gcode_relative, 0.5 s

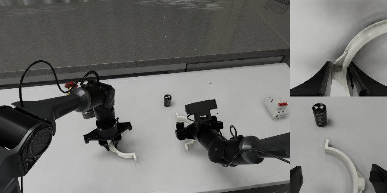R 307 -167 67, 76 10 -64, 13 -99 1, 78. L 275 99 29, -7 0 -100, 25 -97 -2, 17. Camera -106 18 709, 64 -5 -76, -10 -100 -1

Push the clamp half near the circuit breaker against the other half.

T1 G91 G1 X-2.6 Y-9.7 Z4.7 A0.0 B-1.0 C-1.3 S99.4
T2 G91 G1 X0.0 Y0.0 Z0.0 A0.0 B0.0 C0.0 S11.7
